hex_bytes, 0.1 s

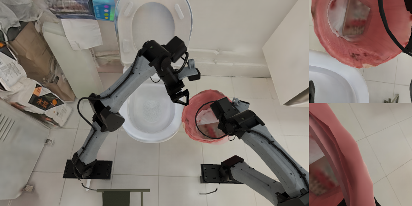R 353 717 269, 48 79 37, 84 -29 -47, 6. L 119 618 355, 54 82 -20, 17 -34 -93, 97. Camera 1245, 1 89 45, 100 -1 0

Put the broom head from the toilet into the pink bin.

8327F689A8227D7851FFF8037FA815800800800000
